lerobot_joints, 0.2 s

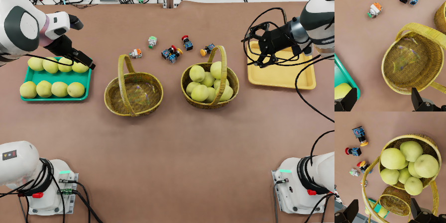R joints 16 -18 1 -147 56 136 47, 433 -276 273, 12 63 -76, -91 -24 -35, 88. L joints 18 -26 -35 -145 -39 124 39, 400 339 256, 2 -32 -95, -52 -81 26, 89. Camera -53 20 938, 35 1 -94, -1 -100 -1
{"right_j1.pos": 16.2, "right_j2.pos": -18.0, "right_j3.pos": 1.0, "right_j4.pos": -146.9, "right_j5.pos": 56.1, "right_j6.pos": 135.7, "right_j7.pos": 46.7, "right_grip.pos": 100, "left_j1.pos": 18.4, "left_j2.pos": -25.8, "left_j3.pos": -34.5, "left_j4.pos": -145.3, "left_j5.pos": -38.9, "left_j6.pos": 123.5, "left_j7.pos": 38.8, "left_grip.pos": 100}

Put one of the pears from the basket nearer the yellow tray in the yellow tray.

{"right_j1.pos": 15.9, "right_j2.pos": -12.7, "right_j3.pos": -1.0, "right_j4.pos": -146.9, "right_j5.pos": 62.5, "right_j6.pos": 137.1, "right_j7.pos": 42.6, "right_grip.pos": 100, "left_j1.pos": 16.4, "left_j2.pos": -28.7, "left_j3.pos": -34.8, "left_j4.pos": -143.2, "left_j5.pos": -40.6, "left_j6.pos": 121.6, "left_j7.pos": 31.8, "left_grip.pos": 100}
